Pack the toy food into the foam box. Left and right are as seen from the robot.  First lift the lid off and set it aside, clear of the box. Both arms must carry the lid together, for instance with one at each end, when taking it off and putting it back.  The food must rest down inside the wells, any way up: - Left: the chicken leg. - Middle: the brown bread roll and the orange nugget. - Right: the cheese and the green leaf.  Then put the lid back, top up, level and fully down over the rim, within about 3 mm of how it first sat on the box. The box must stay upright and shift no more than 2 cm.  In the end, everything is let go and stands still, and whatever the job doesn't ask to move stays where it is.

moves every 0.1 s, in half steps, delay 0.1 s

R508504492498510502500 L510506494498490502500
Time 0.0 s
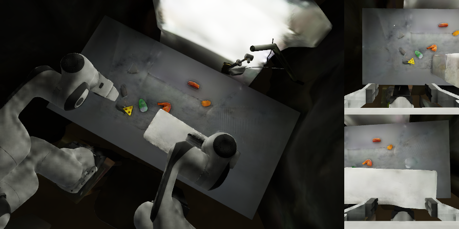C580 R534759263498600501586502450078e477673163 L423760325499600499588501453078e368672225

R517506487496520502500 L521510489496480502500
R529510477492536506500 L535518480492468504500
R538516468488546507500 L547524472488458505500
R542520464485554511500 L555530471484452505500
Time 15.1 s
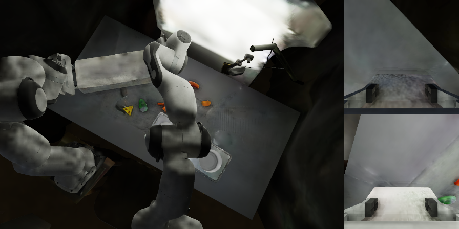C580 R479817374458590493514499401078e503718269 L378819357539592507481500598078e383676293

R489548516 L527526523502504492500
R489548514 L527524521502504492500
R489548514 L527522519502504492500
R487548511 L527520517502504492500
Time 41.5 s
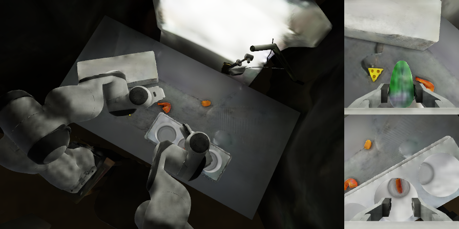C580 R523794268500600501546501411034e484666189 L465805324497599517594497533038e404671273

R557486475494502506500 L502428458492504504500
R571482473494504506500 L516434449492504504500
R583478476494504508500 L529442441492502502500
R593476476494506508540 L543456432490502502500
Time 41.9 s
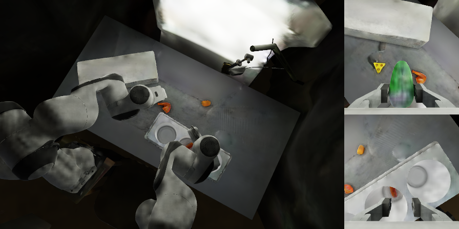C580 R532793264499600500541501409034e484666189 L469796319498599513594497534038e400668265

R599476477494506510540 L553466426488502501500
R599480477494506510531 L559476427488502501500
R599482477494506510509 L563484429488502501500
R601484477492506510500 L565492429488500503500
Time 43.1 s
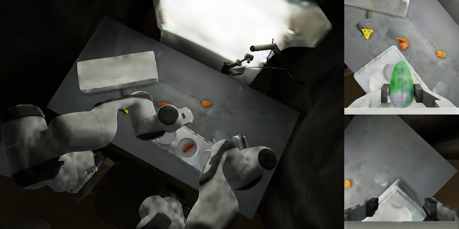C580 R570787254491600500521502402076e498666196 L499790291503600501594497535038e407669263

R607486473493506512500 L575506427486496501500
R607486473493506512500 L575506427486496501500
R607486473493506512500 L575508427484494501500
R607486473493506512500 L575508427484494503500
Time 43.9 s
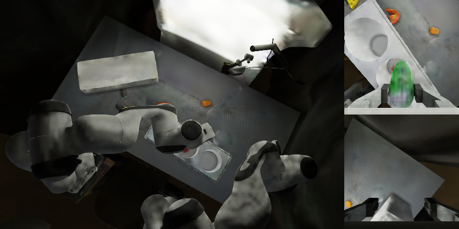C580 R598784246486599500508501400076e513669203 L522790270507599491592497538038e420675267

R512494499498494508500 L577508429486498503500
R508492496498494506500 L556508449488498503500
R506490496498494506500 L552508454490498504500
R506490496498494506500 L546508458490498504500
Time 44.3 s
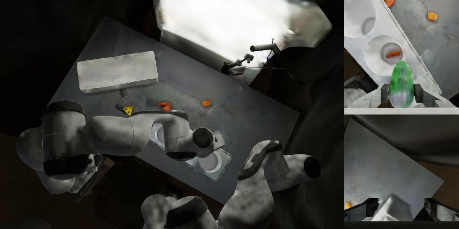C580 R599784246485599499508500400076e515669204 L531791262509599487592497539038e426679268

R506490496498494506500 L544506458490498504500
R506490496498494506500 L534504466492498504500
R506490496498494506500 L527506469494500504500
R506490496498494506500 L523506473494500504500
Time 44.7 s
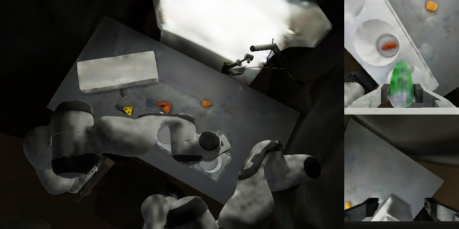C580 R599784246485599499508500400076e515669204 L537791258510598485592497540038e430681269

R506492496500494504500 L521508475494500506500
R506496496 L519508477494500506500
R504500498 L517506479496500506500
L517506481496500504500
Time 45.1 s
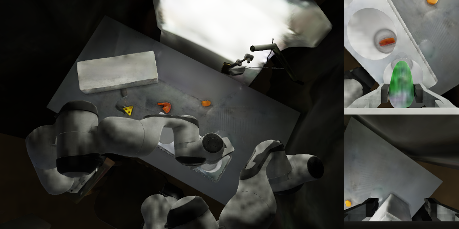C580 R599783246483599499510500401076e515669204 L540792255510598483592497540038e433683269

L515506481
L515506481
L511504486
L506504490
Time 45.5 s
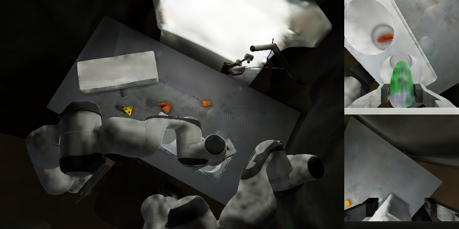C580 R600783246483599498511500401076e516669204 L543793252511598482591498540038e435685269

L502502494
hold
hold
hold
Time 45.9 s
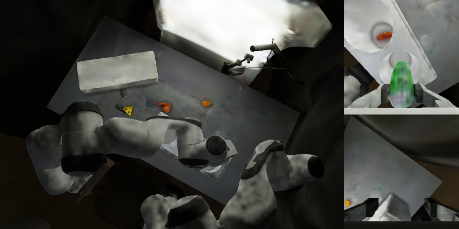C580 R600783246483599498511500401076e516669204 L543793252511598481591498540038e435685269

L498502498
hold
hold
hold
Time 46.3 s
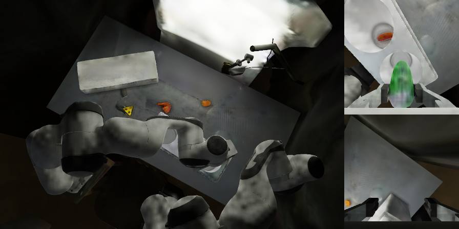C580 R600783246483599498511500401076e516669204 L543793252509598481592499540038e435686269

hold
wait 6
L502522500
L506546500
L506562500
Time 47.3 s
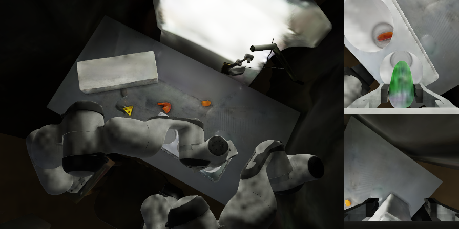C580 R600783246483599499511500401076e516669204 L543794252508598481592500540038e436686269

L508568500
L510564500
L512544503
L512534503
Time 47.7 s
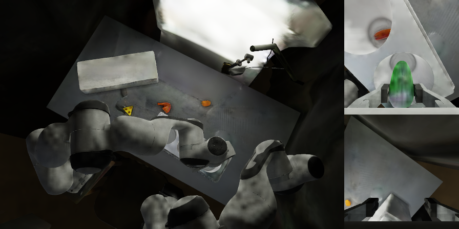C580 R600783246483599499511500401076e516669204 L542804251506598480592502540038e440690271

L510526502500498494500
L508524502500498494500
L506526502502498494500
L506526502502498494500
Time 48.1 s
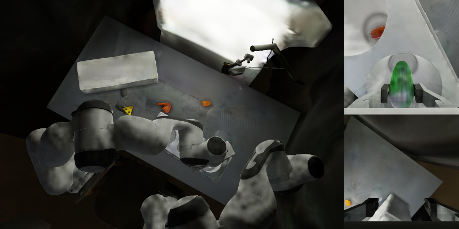C580 R600783246483599499511500401076e516669204 L542807251506598480592503540038e442692272

L506526504502498494500
L504526504502498494500
L506520504502498494500
L506514504502500494500
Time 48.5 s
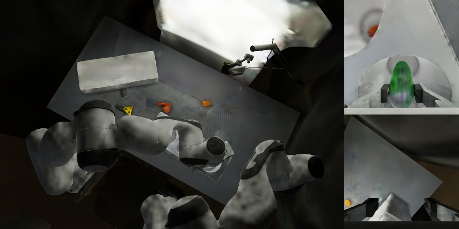C580 R600783246483599499511500401076e516669204 L542809251506598480592503540038e443693272

L506508502502500494500
L506504502502500494514
L506504504502500494506
L506504504502500494500
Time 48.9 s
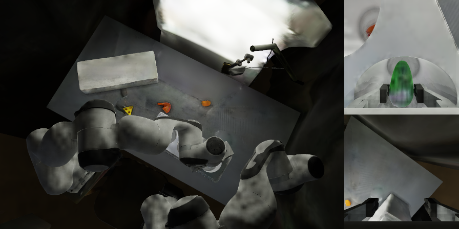C580 R600783246483599499511500401076e516669204 L542810251506598479591503540048e443694272

L506504504502500494500
L506504504502500494506
L506504504502500494500
L504504502
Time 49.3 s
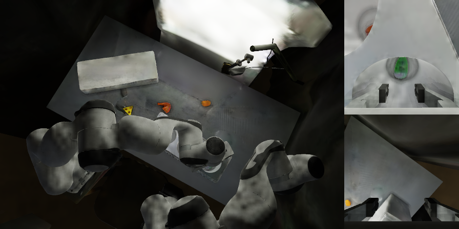C580 R600783246483599499511500401076e516669204 L543810251508598480591501541043e443694272

L500504500
L498504500
L496504500
L496502502
